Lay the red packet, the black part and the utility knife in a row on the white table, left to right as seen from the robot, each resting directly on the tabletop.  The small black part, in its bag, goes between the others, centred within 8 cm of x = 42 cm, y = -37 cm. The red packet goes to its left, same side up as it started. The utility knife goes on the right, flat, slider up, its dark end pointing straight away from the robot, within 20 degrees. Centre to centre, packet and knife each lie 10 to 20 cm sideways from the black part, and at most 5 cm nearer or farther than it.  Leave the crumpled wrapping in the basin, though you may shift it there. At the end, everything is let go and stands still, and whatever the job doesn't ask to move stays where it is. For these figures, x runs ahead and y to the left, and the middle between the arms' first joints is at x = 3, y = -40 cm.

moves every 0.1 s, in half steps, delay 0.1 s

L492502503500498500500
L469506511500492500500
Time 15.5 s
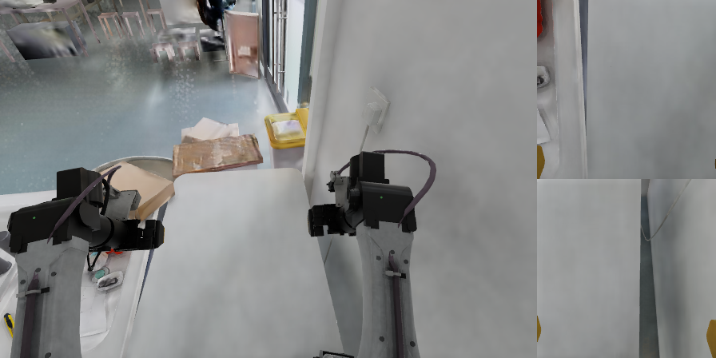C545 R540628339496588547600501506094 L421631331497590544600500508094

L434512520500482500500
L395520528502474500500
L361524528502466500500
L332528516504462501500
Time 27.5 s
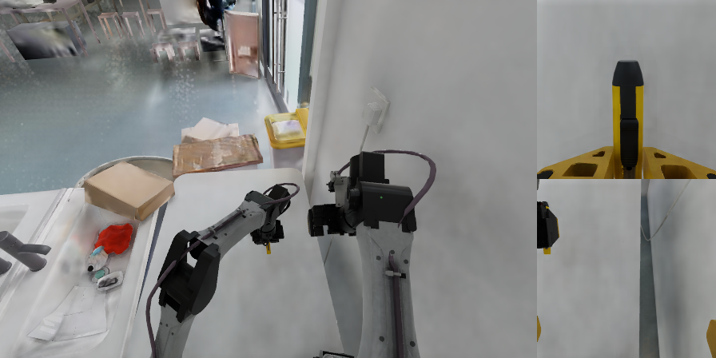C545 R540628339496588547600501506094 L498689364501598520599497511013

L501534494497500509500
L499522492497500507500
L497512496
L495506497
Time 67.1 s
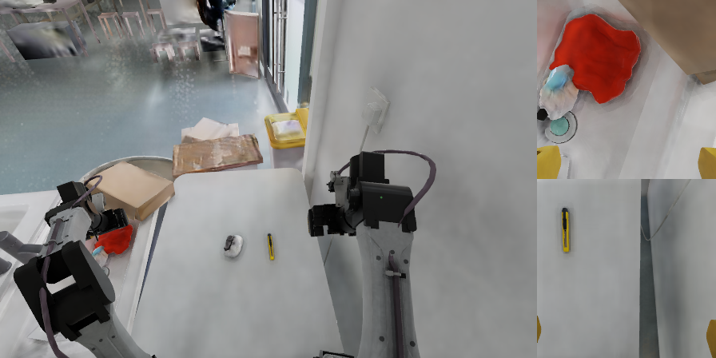C545 R540628339496588547600501506094 L363675367475586543588502548075

L418512482
L464510502502508498500
L490510514501510496500
L498508516501508496500
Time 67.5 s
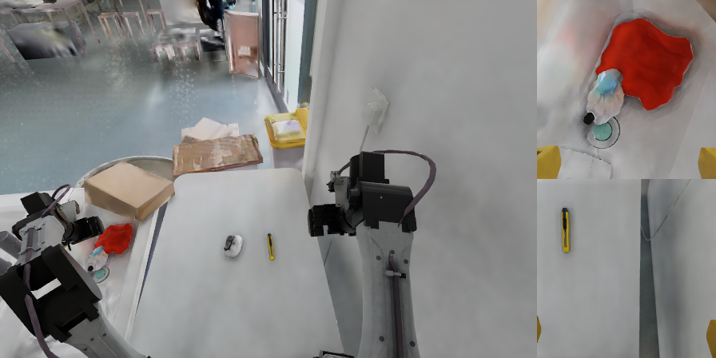C545 R540628339496588547600501506094 L349675361472586543586502551075

L497510517503508495500
L497510517501506496500
L498510516501506496500
L500510512
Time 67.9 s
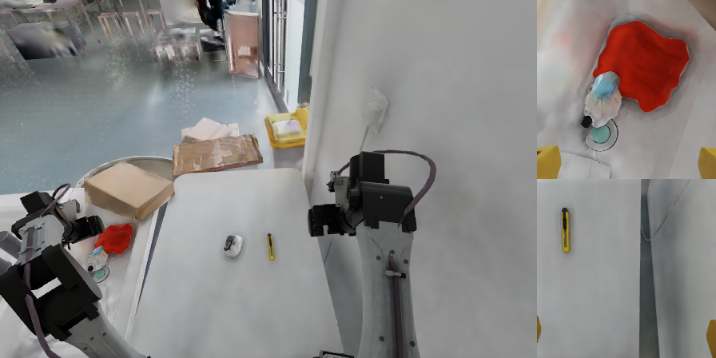C545 R540628339496588547600501506094 L349676362474586544587501549075

L501506506
L499500504
hold
hold
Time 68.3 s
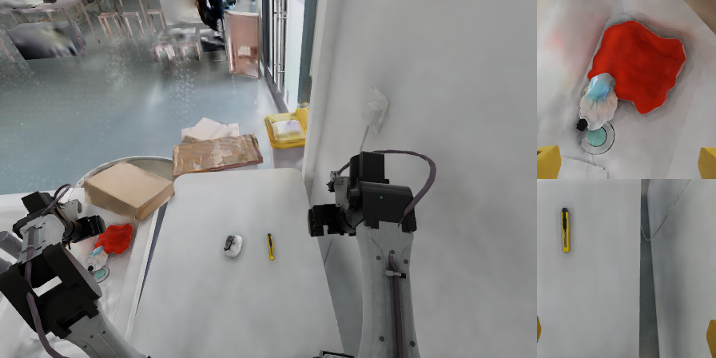C545 R540628339496588547600501506094 L349677364476586545588500548075

hold
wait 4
L492530499490498500500
L483558497482494499500
L483558495482494499500
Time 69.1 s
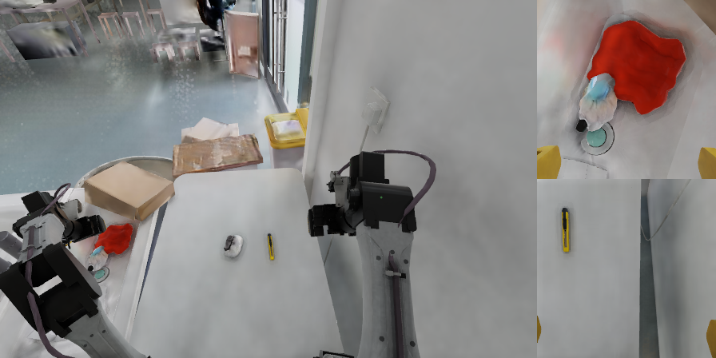C545 R540628339496588547600501506094 L348678364477587543588500548075

L480568491476494500500
L475564494474492502500
L469570499472492504500
L473582494470492503500
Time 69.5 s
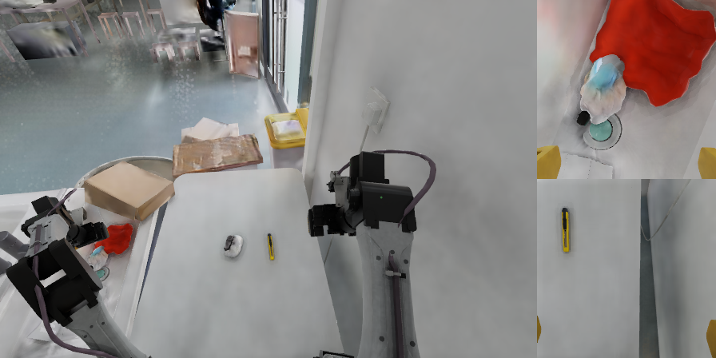C545 R540628339496588547600501506094 L345690363479593531586503550075

L475584494468492503500
L473582496468492505500
L469578497481494507500
L469576497489496508500
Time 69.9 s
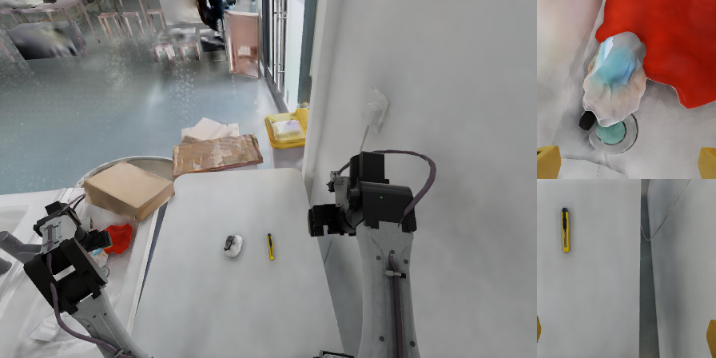C545 R540628339496588547600501506094 L341706362480597515585509551075

L473562496495496507500
L471558494497498505500
L471556494
L472546492
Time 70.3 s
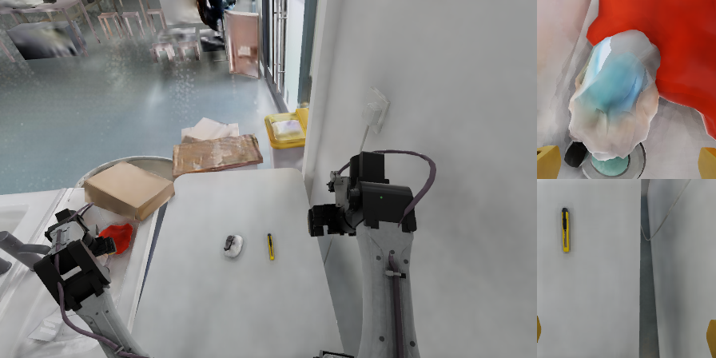C545 R540628339496588547600501506094 L339717363479597513585511551075

L480538489
L484524490
L487516492
L491514491499496504495
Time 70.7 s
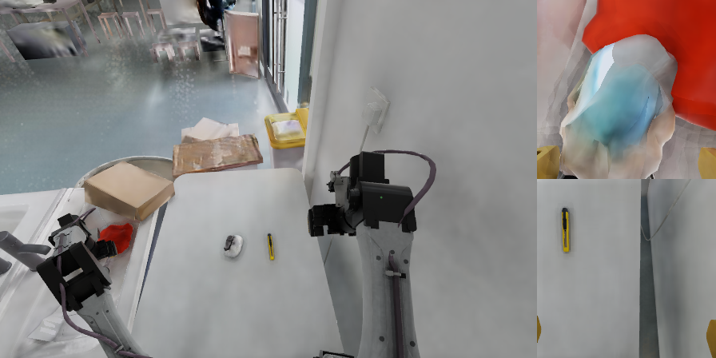C545 R540628339496588547600501506094 L337722363479597513585512551075

L492516489496496503495
L496516484496496501494
L496516484496496501494
L496514484496498501494
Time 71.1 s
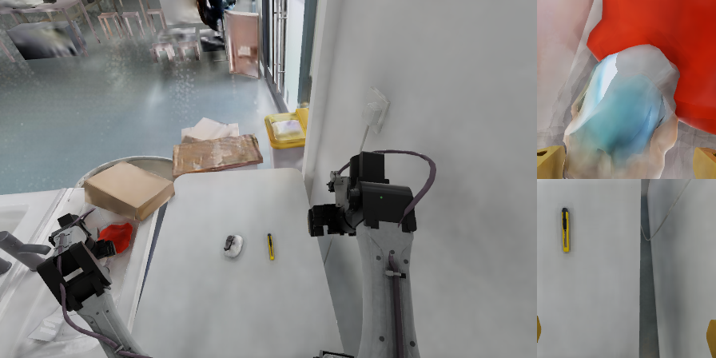C545 R540628339496588547600501506094 L336722363478596514585512551068

L498516484496498501494
L498516484494498499494
L502514484494498499494
L502510488496498499494
